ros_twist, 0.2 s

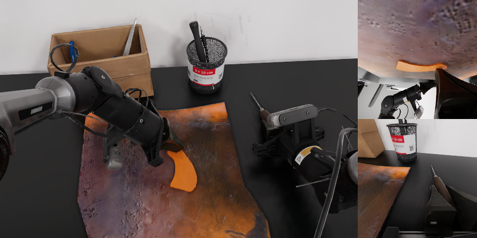R 453 -171 10, 88 23 -41, 25 -97 0, 22. L 400 34 23, 2 -60 -80, 99 11 -5, 0. Camera 40 30 575, 61 -1 -79, -4 -100 -2

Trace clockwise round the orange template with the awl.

right_twist: {linear: {x: -0.003, y: -0.001, z: 0.000}, angular: {x: 0.00, y: 0.00, z: 0.00}}
right_gripper: {position: 0.000}
left_twist: {linear: {x: 0.000, y: 0.000, z: 0.000}, angular: {x: 0.00, y: 0.02, z: 0.00}}
left_gripper: {position: 0.000}
